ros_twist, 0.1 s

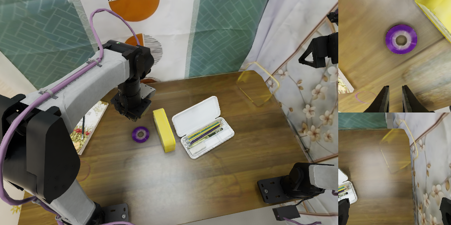R 283 -360 323, 48 -2 -87, -2 -100 1, 90. L 279 162 142, -9 11 -99, -61 -79 -3, 13. Camera 3 86 665, 47 -7 -88, -16 -99 0

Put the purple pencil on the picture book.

right_twist: {linear: {x: 0.000, y: 0.000, z: 0.000}, angular: {x: 0.00, y: 0.00, z: 0.00}}
right_gripper: {position: 0.090}
left_twist: {linear: {x: -0.037, y: -0.147, z: -0.003}, angular: {x: -0.05, y: -0.04, z: -0.40}}
left_gripper: {position: 0.012}
